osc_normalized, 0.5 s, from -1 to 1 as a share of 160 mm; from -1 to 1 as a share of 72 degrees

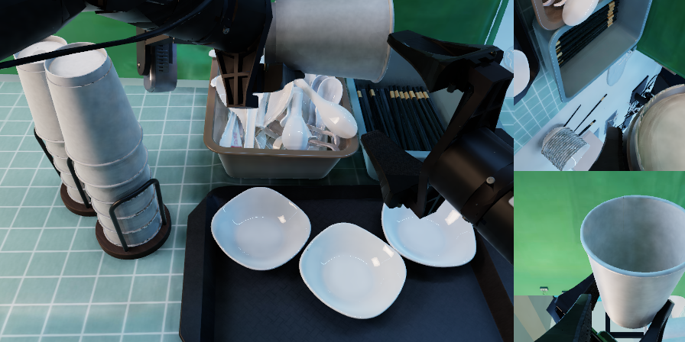R 309 -83 299, 89 46 0, 0 1 -100, 99. L 384 6 310, 59 -59 -55, 69 1 72, 67. Camera 13 39 526, 67 -1 -74, 0 -100 2

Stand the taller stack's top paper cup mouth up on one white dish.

[0.003, 0.000, -0.001, -0.002, -0.001, -0.001, -1.00, 0.000, 0.003, -0.002, 0.000, 0.000, 0.000, -0.29]
